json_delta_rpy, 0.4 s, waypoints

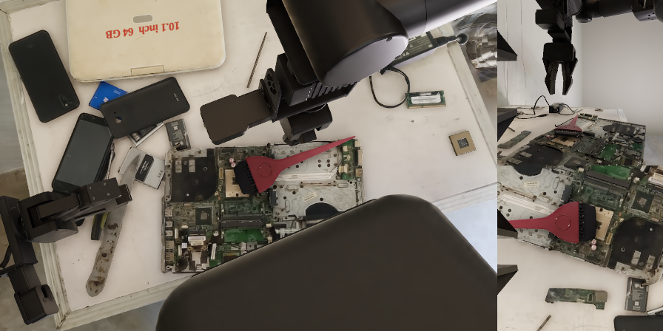R 309 -107 115, 4 4 -100, 100 -1 4, 28. L 301 161 136, 0 -100 0, -1 0 -100, 48. Camera 153 19 758, 18 -7 -98, -37 -93 0

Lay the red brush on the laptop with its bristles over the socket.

{"done": true}
